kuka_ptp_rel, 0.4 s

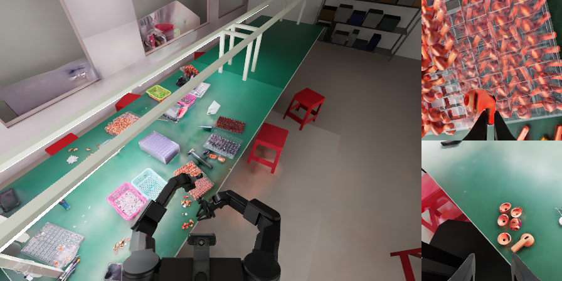R joints -49 21 76 -70 -73 61 40, 330 38 74, -45 75 -48, 88 30 -37, 28. L joints 43 -17 -38 74 31 -36 -77, 536 93 83, 31 -21 -93, -88 -42 -20, 5. Camera -76 -22 1215, 66 -1 -75, 1 -100 1

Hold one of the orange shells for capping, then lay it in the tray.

R: PTP_REL {A1 0.14, A2 -0.06, A3 -0.18, A4 0.07, A5 0.00, A6 0.09, A7 0.16}
L: PTP_REL {A1 4.87, A2 8.74, A3 -0.05, A4 -15.90, A5 1.02, A6 8.23, A7 2.37}
L: GRIP(0.0)
